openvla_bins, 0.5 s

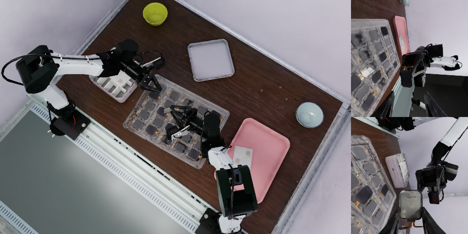R -9 -26 1081, -81 -51 31, 0 -52 -85, 33. L -66 -105 1072, 79 61 7, 13 -6 -99, 45. Camera 1175, 0 -28 -96

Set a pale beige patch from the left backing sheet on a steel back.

102 128 145 63 135 158 62 82 100 144 178 82 134 86
